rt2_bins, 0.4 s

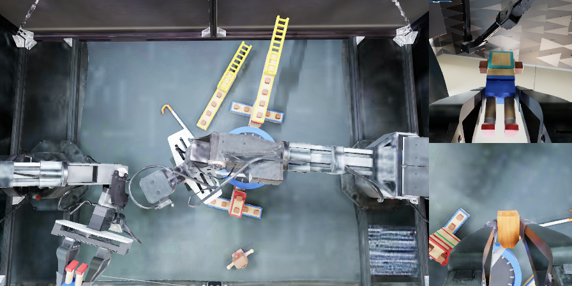R 3 69 211, -16 38 -91, 87 49 5, 21. L -207 261 304, -95 28 14, -28 -96 0, 30. Camera 0 -7 853, 11 1 -99, 0 -100 -1

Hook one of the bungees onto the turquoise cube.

0 128 129 145 151 107 174 255 126 131 127 86 100 108 255
